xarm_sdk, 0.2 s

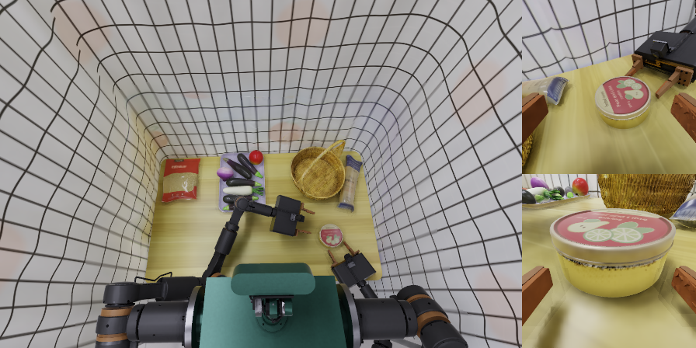R 226 -297 22, 88 42 -21, 43 -90 -1, 71. L 315 -169 129, -19 -94 -29, -95 25 -16, 72. Camera 68 19 1155, 41 0 -91, -1 -100 -1
right.set_servo_cartesian([225.9, -297.1, 22.3, -178.3, -77.9, 23.8])
right.set_gripper_position(843)
left.set_servo_cartesian([314.9, -168.6, 129.3, -150.5, -70.4, -132.6])
left.set_gripper_position(850)

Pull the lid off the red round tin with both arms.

right.set_servo_cartesian([225.9, -297.1, 22.3, -178.2, -77.9, 23.7])
right.set_gripper_position(849)
left.set_servo_cartesian([303.4, -189.5, 81.5, -165.4, -72.4, -113.5])
